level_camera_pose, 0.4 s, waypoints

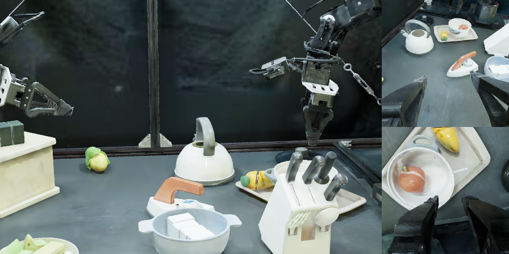R 227 325 1092, -16 99 1, 13 1 99, 31. L -215 236 968, 87 33 36, 42 -10 -90, 59. Camera 436, 0 27 96, 100 0 0
R557581523484599501513501599031 L446559492587533536542490410059

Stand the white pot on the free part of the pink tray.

R556580524483599502514500599031
